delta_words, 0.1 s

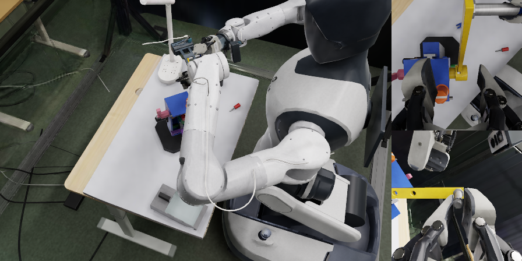R 5 865 866, -62 -24 -74, -18 -88 44, 10. L -14 890 787, -20 78 59, 92 -6 39, 54. Camera 1244, 0 84 54, 100 0 0

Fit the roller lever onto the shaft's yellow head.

R right 0 close 10 L right 5 down 4 away 4 tipnear 4 cw 1 open 1
